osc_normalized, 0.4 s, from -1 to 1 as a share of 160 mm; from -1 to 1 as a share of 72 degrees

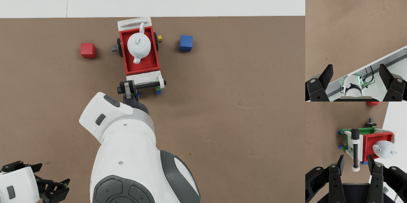R 527 51 338, 46 5 -89, 88 13 46, 51. L 328 265 304, 1 -15 -99, -43 -89 13, 88. Camera 454 0 873, 12 0 -99, -1 -100 0

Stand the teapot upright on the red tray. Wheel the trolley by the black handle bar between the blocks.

[-0.103, -0.007, 0.091, 0.002, 0.002, 0.002, -0.15, 0.000, 0.000, 0.000, 0.000, 0.000, 0.000, -1.00]
